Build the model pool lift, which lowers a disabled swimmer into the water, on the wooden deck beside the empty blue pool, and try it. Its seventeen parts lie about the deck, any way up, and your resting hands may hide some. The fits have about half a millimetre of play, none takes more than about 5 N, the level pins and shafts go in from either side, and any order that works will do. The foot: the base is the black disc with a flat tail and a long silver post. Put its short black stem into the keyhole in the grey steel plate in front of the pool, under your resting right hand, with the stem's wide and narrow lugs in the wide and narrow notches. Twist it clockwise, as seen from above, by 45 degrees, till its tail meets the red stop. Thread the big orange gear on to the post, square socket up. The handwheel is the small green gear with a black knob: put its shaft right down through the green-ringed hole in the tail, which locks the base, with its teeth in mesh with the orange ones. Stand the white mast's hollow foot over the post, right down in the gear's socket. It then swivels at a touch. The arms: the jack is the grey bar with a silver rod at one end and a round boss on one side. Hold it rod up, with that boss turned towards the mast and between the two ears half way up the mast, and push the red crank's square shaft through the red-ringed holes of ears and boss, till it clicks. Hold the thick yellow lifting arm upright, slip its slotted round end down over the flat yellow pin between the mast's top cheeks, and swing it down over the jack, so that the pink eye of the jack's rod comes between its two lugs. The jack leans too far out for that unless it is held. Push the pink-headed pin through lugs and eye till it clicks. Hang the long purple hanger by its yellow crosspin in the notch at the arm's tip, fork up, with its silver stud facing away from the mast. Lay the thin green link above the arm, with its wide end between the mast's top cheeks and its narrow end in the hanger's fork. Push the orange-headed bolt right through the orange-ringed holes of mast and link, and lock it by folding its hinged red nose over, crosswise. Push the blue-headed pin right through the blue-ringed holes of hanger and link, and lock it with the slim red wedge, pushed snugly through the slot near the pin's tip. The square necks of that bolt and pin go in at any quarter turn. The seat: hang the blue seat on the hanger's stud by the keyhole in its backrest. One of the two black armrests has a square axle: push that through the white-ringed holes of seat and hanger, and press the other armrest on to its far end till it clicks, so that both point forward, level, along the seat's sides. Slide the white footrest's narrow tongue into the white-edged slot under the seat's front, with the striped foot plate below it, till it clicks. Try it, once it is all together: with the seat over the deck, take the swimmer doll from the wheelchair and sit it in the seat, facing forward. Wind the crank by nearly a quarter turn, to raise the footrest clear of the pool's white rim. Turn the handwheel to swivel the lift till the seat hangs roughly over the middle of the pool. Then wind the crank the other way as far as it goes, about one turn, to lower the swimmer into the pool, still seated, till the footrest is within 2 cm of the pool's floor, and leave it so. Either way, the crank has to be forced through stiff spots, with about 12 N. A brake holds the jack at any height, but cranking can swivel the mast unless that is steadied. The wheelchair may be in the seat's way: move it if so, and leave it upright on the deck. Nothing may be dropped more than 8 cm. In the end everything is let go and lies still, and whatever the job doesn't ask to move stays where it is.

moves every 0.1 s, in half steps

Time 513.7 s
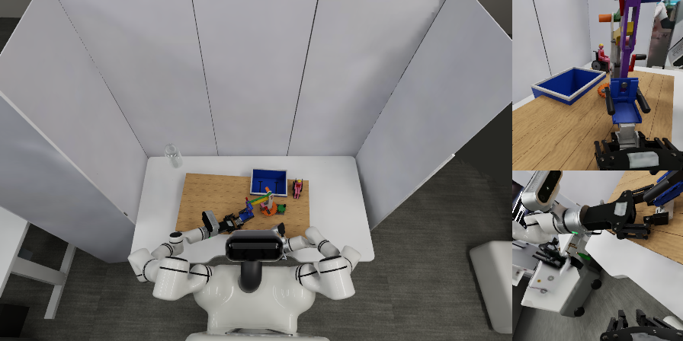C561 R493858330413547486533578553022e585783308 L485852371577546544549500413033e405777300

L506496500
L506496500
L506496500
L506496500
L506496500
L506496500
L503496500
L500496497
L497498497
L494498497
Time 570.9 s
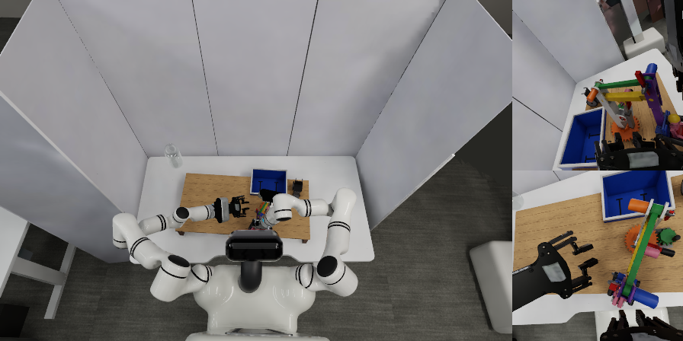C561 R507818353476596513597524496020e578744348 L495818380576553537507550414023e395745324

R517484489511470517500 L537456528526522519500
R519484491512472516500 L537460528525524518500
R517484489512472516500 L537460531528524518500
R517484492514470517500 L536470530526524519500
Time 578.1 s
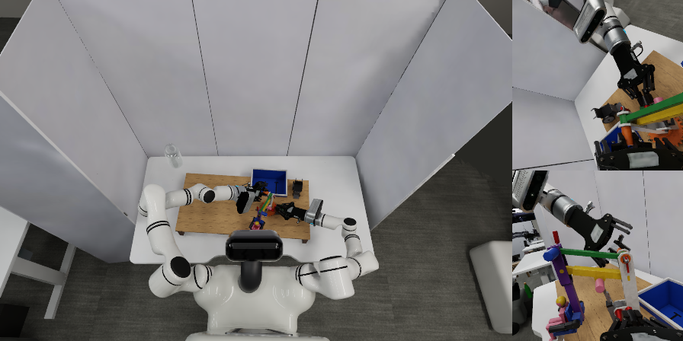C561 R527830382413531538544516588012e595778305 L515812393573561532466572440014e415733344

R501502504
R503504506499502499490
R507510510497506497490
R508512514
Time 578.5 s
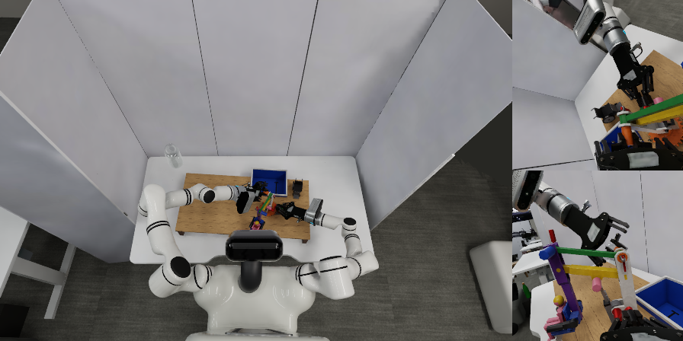C561 R528831383413532539545517588012e595778306 L515812393573561532466572440014e415733344

R511514517
R511516517
R509514516
R508512514
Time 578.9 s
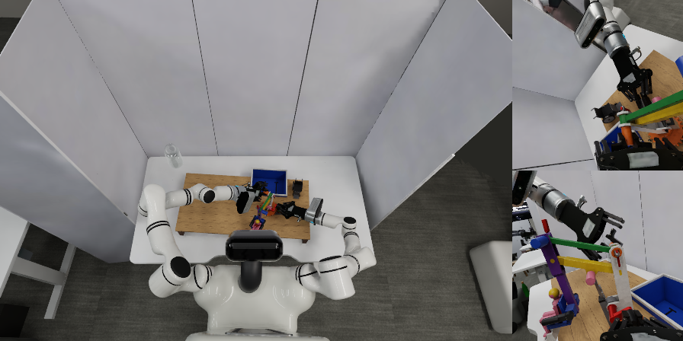C561 R529834385413532539545517588012e593778309 L515812393573561532466572440014e415733344

R505512509
R504512504
R503512503
R500514500
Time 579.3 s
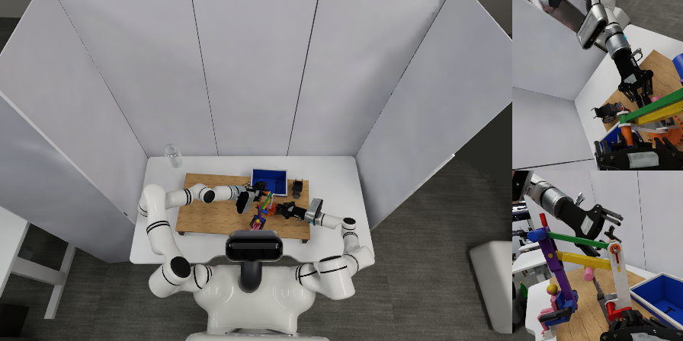C561 R529835385414532540546516587012e592778310 L515812393573561532466572440014e415733344

R500510500
R501508501
R501506501
R501506501
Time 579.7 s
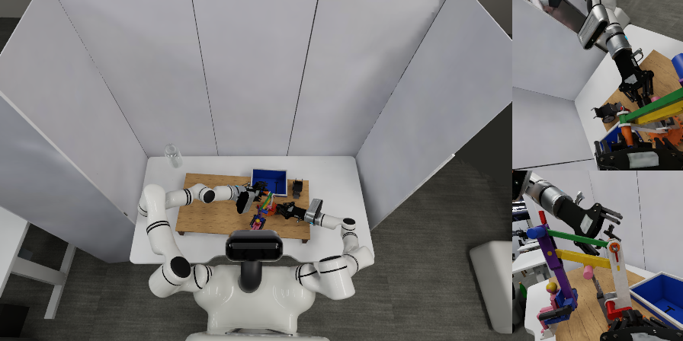C561 R529836385414532540546517587012e592778310 L515812393573561532466572440014e415733344

R501506501
R501506501
R501506501
R501506501
R501504499501500499514 L500500500500500500514
R501504499501500499508 L500500500500500500508
R503504497499500499506 L500498500500500500506
R504502499 L497498503
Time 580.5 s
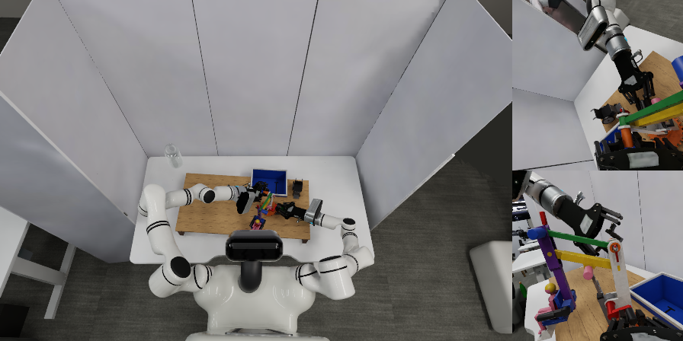C561 R529835385414532540546516587020e592778310 L515812393573561532466572440022e415733344

R504504499 L496498504
R503506497 L496498504
R503506497 L497500503
R503506497
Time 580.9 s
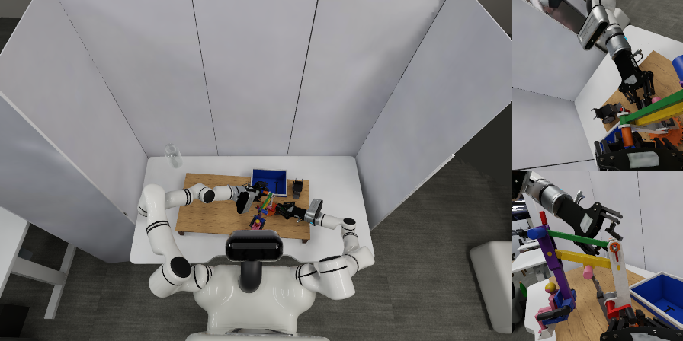C561 R529835385414532540546516587020e592778309 L515812393573561532466572440022e415732344

R501504499
R522496491 L482486492
R539488483 L464472485
R544498486503510497500 L447490475503498500500
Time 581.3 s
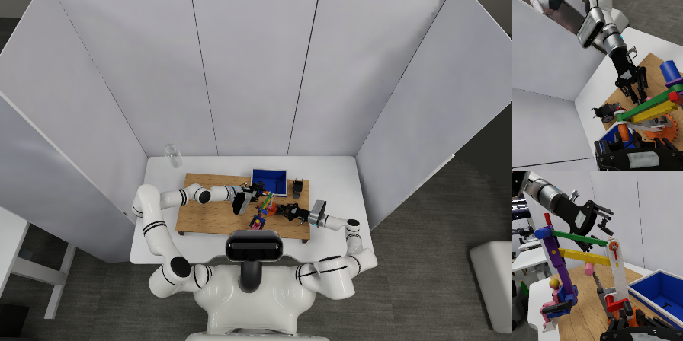C561 R534835383415533541547515587020e594778307 L510809390573560532466573440022e411730342

R539510491507518496500 L442512467
R530516491506518495500 L450524467501498501500
R519520496506518495500 L457528472503496500500
R513522502507520493500 L460536466504496499500
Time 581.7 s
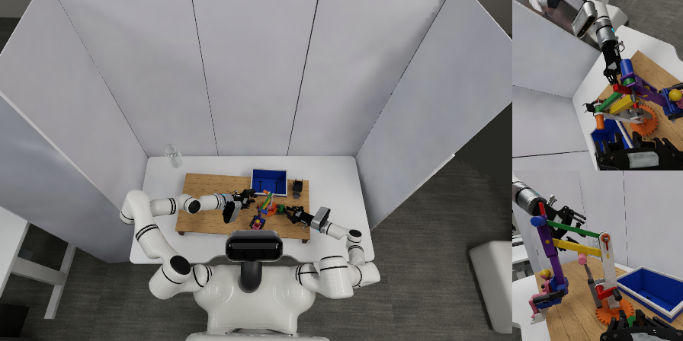C561 R539838382422534553559509581020e595780295 L501814384572560535467574441022e403732336

R508526500507522493500 L455546460503496500500
R510524502507520493500 L455544463503496500500e469526466
R508526503506520495500 L456544462503496500500e466534458
R508524503507520496500 L458542460507498502500
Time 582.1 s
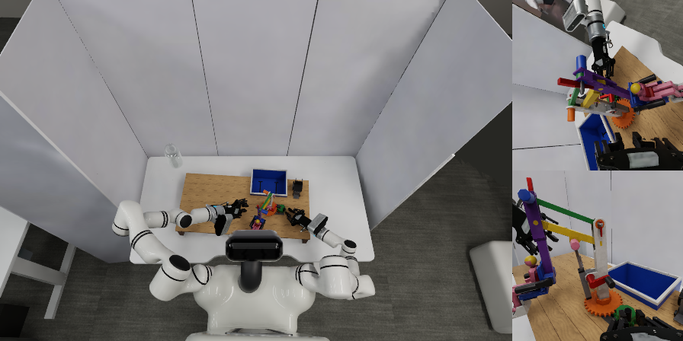C561 R542844383433535565570501572020e590783287 L491823376571559538468576443022e396739328

R503514500504512499500 L456544459
L459544459503496500500e458574402
L455548460e467576391
L455550455497492497500
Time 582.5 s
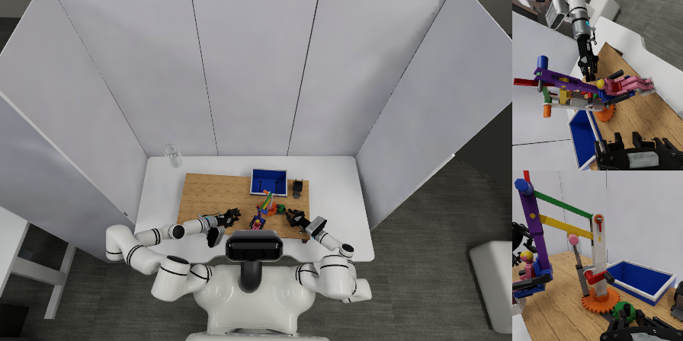C561 R542845382435534568572500569020e587785285 L483831369570558542467578447022e390752310

L460546458496490496500
L473534465496496498500e513560400
L480520478500498497500e520548416
L482518481
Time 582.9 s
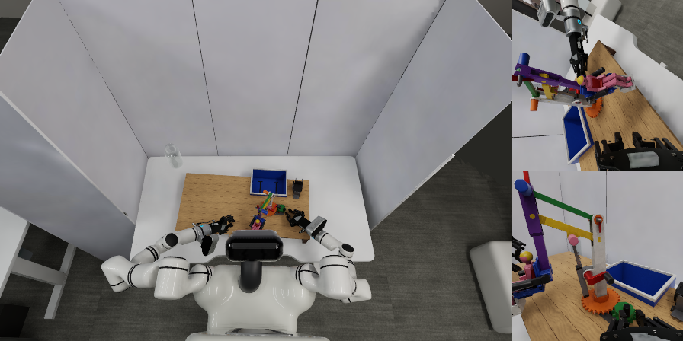C561 R542845383435534568572500569020e587785285 L476837363569558543469578446022e391764290

L484522477
L484518485501498499500
L481522480
L488516484501496499500
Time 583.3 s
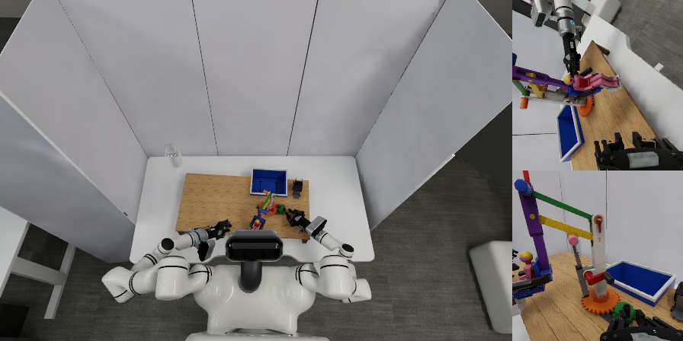C561 R542845383435534568572500569020e587785285 L473841360569557545469579446022e394767282

L492508491
L495508491
L490508495
L493508493
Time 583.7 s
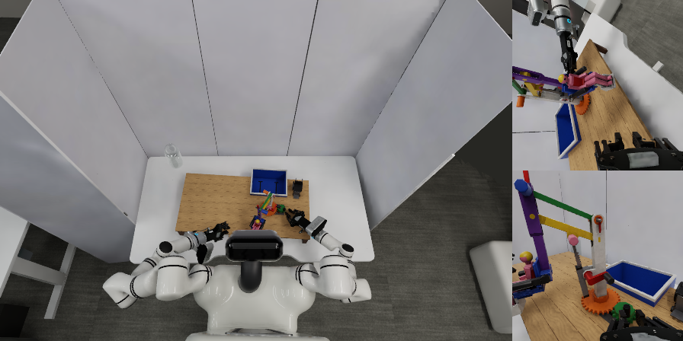C561 R542845383435534568572500569020e587785285 L471843358568557545470579446022e395768278

L495506494
L495506494
L493506496
L496504496
